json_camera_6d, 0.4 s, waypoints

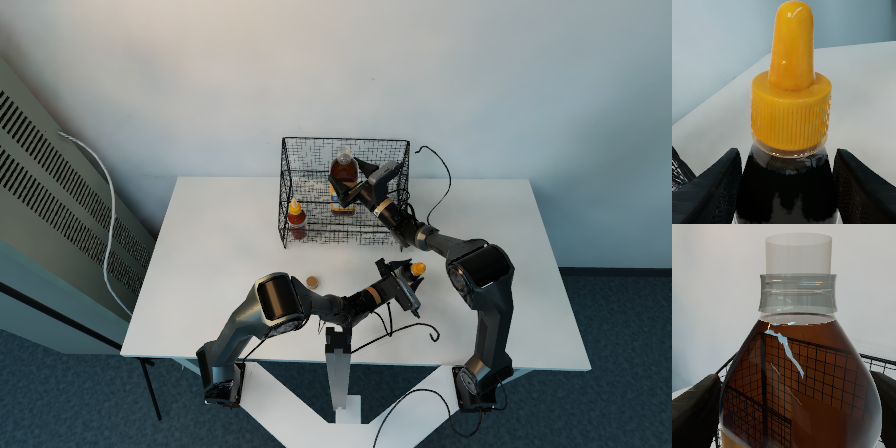R 23 -138 977, -67 -68 30, 74 -57 35, 78. L 201 123 988, 80 -40 46, 51 84 -16, 49. Camera 1010, -1 -53 -85
{"right": {"position": [0.023, -0.138, 0.977], "rotation": [0.066, -0.456, -0.888, 0.744, -0.571, 0.348], "gripper": 0.078}, "left": {"position": [0.201, 0.123, 0.988], "rotation": [0.321, -0.363, -0.875, 0.512, 0.843, -0.162], "gripper": 0.049}}

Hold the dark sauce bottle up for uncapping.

{"right": {"position": [0.025, -0.117, 1.011], "rotation": [0.065, -0.450, -0.891, 0.733, -0.585, 0.348], "gripper": 0.039}, "left": {"position": [0.200, 0.121, 0.988], "rotation": [0.319, -0.358, -0.878, 0.520, 0.840, -0.154], "gripper": 0.005}}
